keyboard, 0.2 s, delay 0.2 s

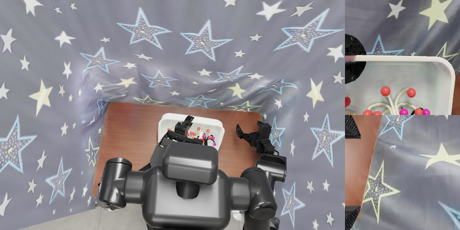R 416 1195 344, -14 58 80, 99 0 17, 105. L 107 1156 353, 44 59 68, -8 78 -62, 6. Camera 1396, 1 95 31, 100 -1 0

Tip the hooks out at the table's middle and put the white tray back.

L> r5 i6 l1 x6
